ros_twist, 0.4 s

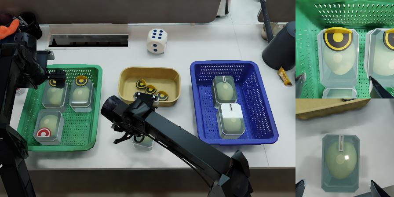R 330 28 131, 38 -11 -92, -24 -97 2, 88. L 481 370 135, 23 0 -97, 2 -100 0, 88. Camera -1 4 872, 51 1 -86, 2 -100 0

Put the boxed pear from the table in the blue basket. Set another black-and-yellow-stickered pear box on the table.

right_twist: {linear: {x: 0.006, y: 0.000, z: -0.022}, angular: {x: 0.00, y: 0.00, z: -0.01}}
right_gripper: {position: 0.088}
left_twist: {linear: {x: 0.007, y: -0.001, z: -0.015}, angular: {x: 0.00, y: 0.08, z: 0.02}}
left_gripper: {position: 0.088}
